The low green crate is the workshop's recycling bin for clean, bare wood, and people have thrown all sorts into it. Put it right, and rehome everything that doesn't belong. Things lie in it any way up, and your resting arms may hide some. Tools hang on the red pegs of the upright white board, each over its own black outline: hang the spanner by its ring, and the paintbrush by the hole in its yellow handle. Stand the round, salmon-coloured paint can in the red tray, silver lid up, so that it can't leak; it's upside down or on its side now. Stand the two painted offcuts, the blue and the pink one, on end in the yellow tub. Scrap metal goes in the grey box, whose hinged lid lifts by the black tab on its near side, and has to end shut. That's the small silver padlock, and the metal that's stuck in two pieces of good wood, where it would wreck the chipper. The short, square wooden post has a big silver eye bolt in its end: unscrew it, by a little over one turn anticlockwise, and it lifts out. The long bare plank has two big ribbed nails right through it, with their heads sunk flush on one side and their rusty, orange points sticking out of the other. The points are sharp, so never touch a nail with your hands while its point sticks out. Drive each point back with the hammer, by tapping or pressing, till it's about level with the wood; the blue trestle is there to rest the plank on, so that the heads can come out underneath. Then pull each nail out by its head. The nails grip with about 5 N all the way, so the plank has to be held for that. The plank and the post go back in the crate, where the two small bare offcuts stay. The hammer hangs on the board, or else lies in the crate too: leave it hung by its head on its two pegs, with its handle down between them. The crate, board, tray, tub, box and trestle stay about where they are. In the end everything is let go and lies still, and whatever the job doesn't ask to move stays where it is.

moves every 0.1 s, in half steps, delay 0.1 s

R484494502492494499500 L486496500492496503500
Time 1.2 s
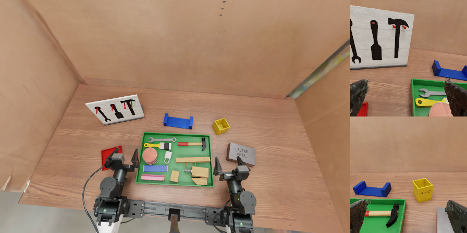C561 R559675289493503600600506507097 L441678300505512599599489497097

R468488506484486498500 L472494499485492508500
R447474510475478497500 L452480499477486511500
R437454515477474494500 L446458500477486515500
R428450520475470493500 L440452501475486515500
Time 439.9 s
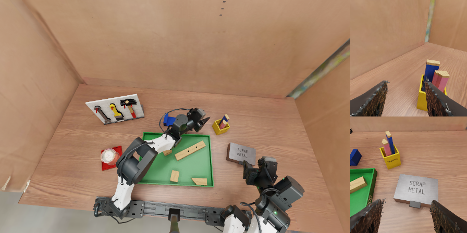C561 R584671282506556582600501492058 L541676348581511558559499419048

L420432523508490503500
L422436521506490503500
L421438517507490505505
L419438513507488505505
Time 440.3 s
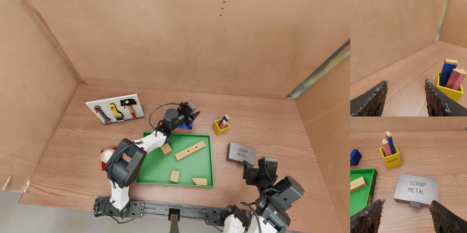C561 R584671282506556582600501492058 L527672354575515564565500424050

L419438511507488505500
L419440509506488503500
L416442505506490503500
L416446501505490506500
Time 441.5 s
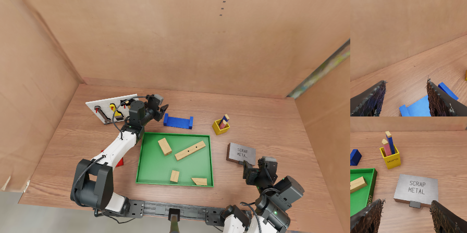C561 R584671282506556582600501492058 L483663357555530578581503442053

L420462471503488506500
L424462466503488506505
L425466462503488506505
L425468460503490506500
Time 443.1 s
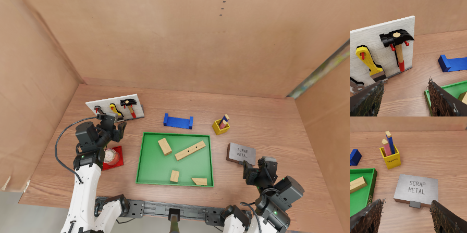C561 R584671282506556582600501492058 L432662327520549585597502476057

L466502427496488502500
L472506425496488502500
L475508422496488502500
L480508428498488502500
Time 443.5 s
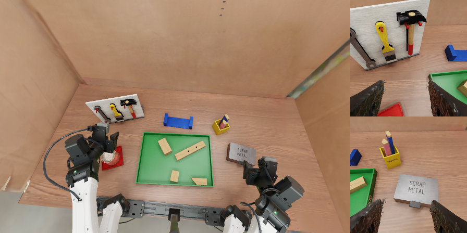C561 R584671282506556582600501492058 L424665314511554583599500487057

L487508437498490502500
L494508446498492502500
L497508456498494502500
L498504468
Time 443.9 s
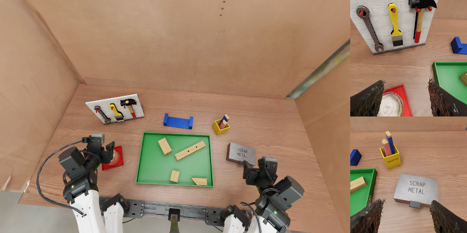C561 R584671282506556582600501492058 L421668304504557582600500496057

L501502474502498502500
L504502477502498502500
L504502479
L502502482500498502500
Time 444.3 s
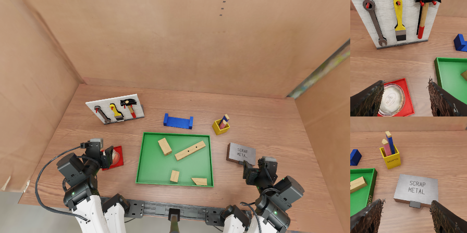C561 R584671282506556582600501492058 L420669299500557582600500499057

L502502482
L504502483500498502500
L505500491500500500500
L506502497
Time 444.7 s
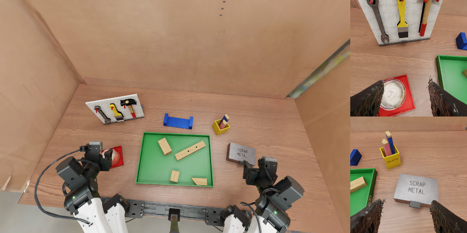C561 R584671282506556582600501492058 L419669297498558581600500502057

L506502499
L506502499
L504500500
hold
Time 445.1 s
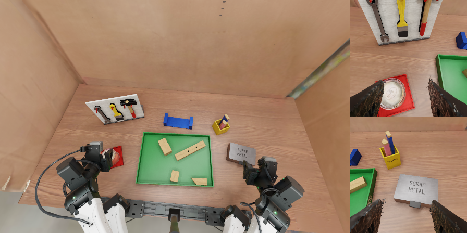C561 R584671282506556582600501492058 L420670296499558581600500502057

L504498500
L504498500
L504498500
L504498500
L504498500
L504498500
L504498500
L504498500
L504498500
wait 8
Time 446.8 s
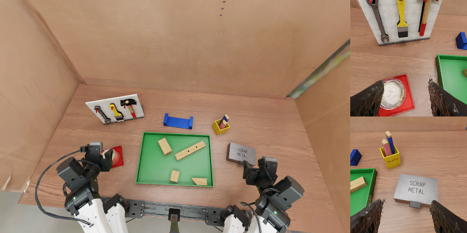C561 R584671282506556582600501492058 L420670296498558581600500502057

hold
hold
hold
hold
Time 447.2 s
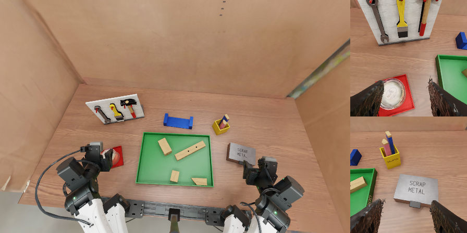C561 R584671282506556582600501492058 L420670296499558582600500502057

done
